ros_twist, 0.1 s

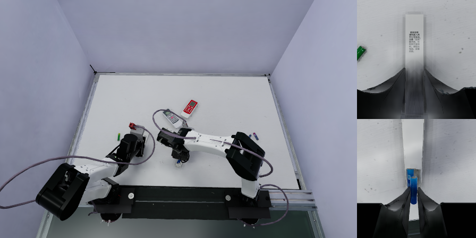R 178 -1 45, 27 -5 -96, -26 -96 -2, 9. L 250 204 19, 76 -20 -62, -26 -97 0, 27. Camera -148 0 962, 51 1 -86, 2 -100 0

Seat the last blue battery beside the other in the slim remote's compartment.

right_twist: {linear: {x: 0.010, y: 0.002, z: 0.003}, angular: {x: 0.00, y: 0.00, z: 0.03}}
right_gripper: {position: 0.000}
left_twist: {linear: {x: 0.000, y: 0.000, z: 0.000}, angular: {x: 0.00, y: 0.00, z: 0.00}}
left_gripper: {position: 0.000}
